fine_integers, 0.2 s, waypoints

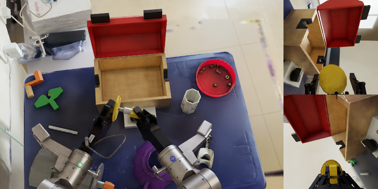R 423 -12 150, 86 45 -22, -32 16 -93, 14. L 436 56 158, 81 -56 -17, 14 -9 99, 69. Camera 153 12 988, 36 -5 -93, -14 -99 0
42320,-1162,15043,-14083,11713,-5647,1394,43584,5624,15841,15810,8422,7008,6914

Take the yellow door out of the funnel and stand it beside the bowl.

42340,-1184,15072,-14081,11724,-5647,0,42150,6573,15945,15866,8419,6991,7020
